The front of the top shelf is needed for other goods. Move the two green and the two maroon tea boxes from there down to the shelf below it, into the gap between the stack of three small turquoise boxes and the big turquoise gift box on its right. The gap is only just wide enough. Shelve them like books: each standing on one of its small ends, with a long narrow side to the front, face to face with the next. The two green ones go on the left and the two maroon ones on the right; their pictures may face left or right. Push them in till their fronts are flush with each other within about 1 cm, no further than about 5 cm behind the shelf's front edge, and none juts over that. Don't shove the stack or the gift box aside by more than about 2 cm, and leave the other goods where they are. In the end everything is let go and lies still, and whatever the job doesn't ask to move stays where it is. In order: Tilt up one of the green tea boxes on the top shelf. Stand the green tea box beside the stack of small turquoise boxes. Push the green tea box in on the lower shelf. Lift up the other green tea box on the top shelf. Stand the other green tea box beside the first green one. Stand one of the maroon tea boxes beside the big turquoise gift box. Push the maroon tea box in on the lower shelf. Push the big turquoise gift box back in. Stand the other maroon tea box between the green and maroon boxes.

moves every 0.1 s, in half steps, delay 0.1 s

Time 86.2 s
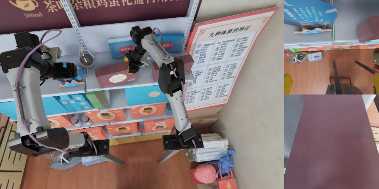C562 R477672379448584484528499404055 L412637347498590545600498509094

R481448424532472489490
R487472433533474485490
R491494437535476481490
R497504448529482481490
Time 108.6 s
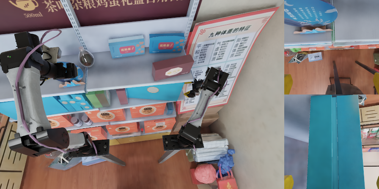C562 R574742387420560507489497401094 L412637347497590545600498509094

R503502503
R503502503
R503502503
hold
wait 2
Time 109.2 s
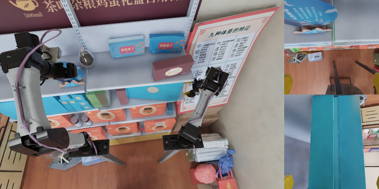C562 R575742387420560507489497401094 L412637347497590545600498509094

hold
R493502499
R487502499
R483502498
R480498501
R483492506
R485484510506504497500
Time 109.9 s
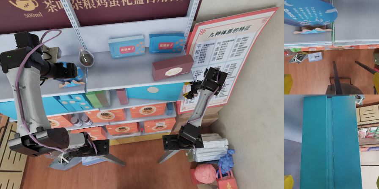C562 R572745385420559505491495401094 L412637347497590545600498509094

R492480514506504497500
R499472518508504497500
R507466528511504497500
R506466525511504497500
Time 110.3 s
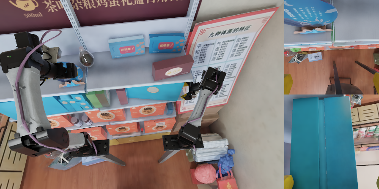C562 R569747384420559503491493401094 L412637347497590545600498509094

R506464522511504497500
R506464522508502497500
R506468520508502497500
R503480514
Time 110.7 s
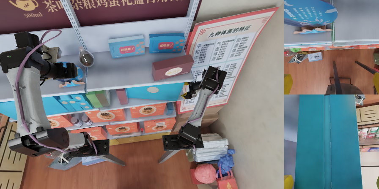C562 R570744385420560506490496401094 L412637347497590545600498509094

R500494506
hold
R498504496
R498504496
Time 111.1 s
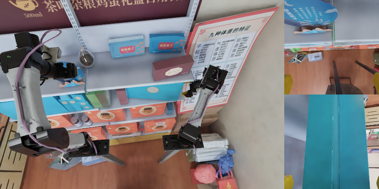C562 R570742387421561508489499401094 L412637347497590545600498509094

R498504496
R498504496
R498504496
R500504497
R500504497
R500504497
R499504499
R490504502
R483502506
R475504506
R472500509
R473498511
R478492515
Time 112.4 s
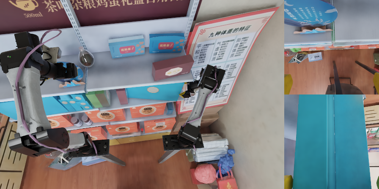C562 R566744386420560505490496401094 L412637347497590545600498509094

R488486519507502498500
R491482519507502498500
R491484519507502498500
R489484514
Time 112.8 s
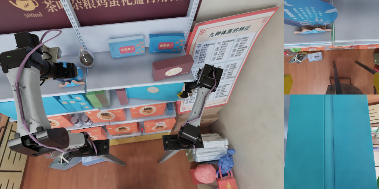C562 R562744387420560505490496401094 L412637347497590545600498509094

R486486515
R486486512504502498500
R488486513507502498500
R492486514507502498500
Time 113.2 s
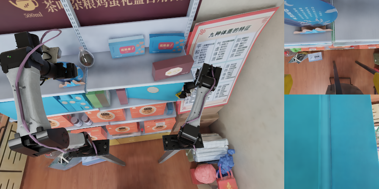C562 R559744386420560505490495401094 L412637347497590545600498509094

R498486514507502498500
R500486514
R502486513
R505484513
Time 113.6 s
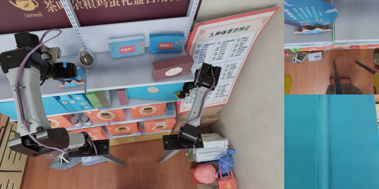C562 R558744386420560505490496401094 L412637347497590545600498509094

R505484513
R503486511
R502492507
hold
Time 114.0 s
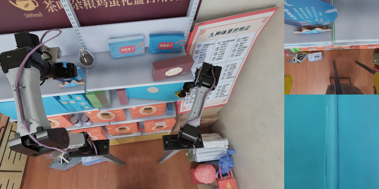C562 R559742388421560507490498401094 L412637347497590545600498509094

hold
hold
hold
R499502499497500500460
R500502500497500500460
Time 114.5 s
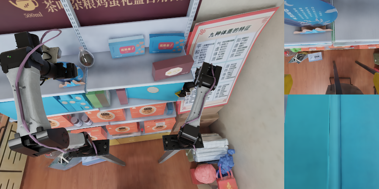C562 R559742388421560508489499401086 L412637347497590545600498509094

R500502500499500501460
R500502500499500501460
R500502500500500500460
R500502500500500500460
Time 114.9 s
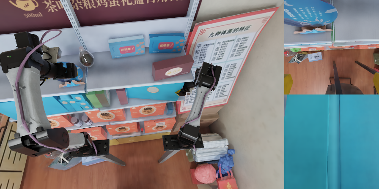C562 R559742388421560508489498401074 L412637347497590545600498509094

R500502500500500500460
R510500498
R516498498
R518496498
R520496497
R524494495500496500490
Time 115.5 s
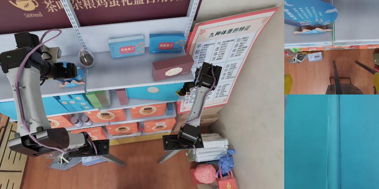C562 R559742388421560507490498401074 L412637347497590545600498509094

R524496495500494500490
R522496491500492500490
R519496488500490500490
R517494485500488500490
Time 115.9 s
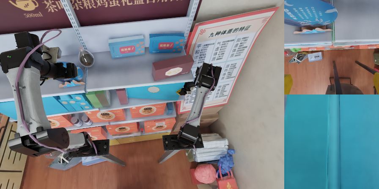C562 R560742389421560506491498400074 L412637347497590545600498509094

R514496485500486500490
R511496483500484500490
R511496480500482500490
R508496477500480500490
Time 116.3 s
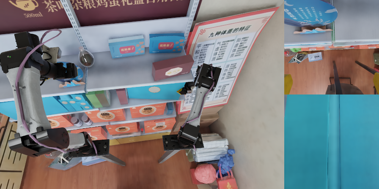C562 R561742390420561504494499400074 L412637347497590545600498509094

R506496473499480501490
R505496472497478500490
R502496469496478502490
R500496467494476500490
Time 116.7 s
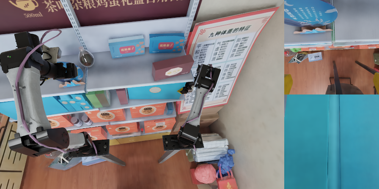C562 R562742391420561502498500400074 L412637347497590545600498509094

R495500465494478500490
R489502462494480500490
R489502462494482500490
R489502462494484500490
